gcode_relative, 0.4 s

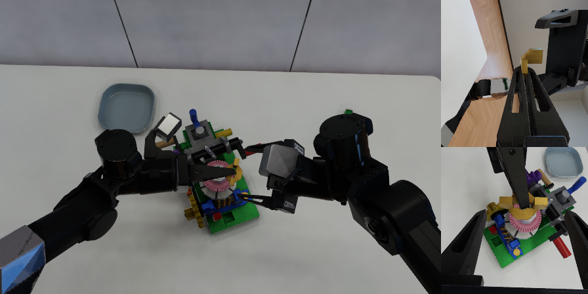R 281 -37 268, 23 83 -51, 97 -17 15, 75. L 287 1 249, 12 -99 -8, -17 -10 98, 5. Camera 71 4 894, 38 1 -93, 3 -100 0

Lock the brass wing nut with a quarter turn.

T1 G91 G1 X2.2 Y9.6 Z-5.6
T2 G91 G1 X0.0 Y0.0 Z0.0 A0.0 B0.0 C0.0 S0.0
